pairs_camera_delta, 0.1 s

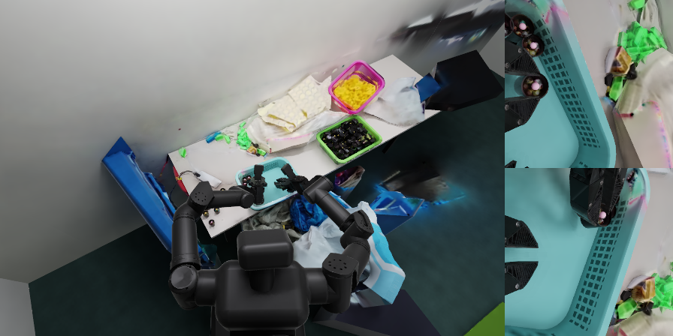R 146 79 1505, -49 -1 87, 68 -63 37, 16. L 34 59 1495, 5 -26 97, 100 6 -4, 26. Camera 1388, 0 -51 -86

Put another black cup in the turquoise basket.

R: position x=+0 y=+0 z=+0 | L: position x=+0 y=+4 z=+7 rotation rx=+0.0 ry=+0.1 rz=+0.0 grip=-6
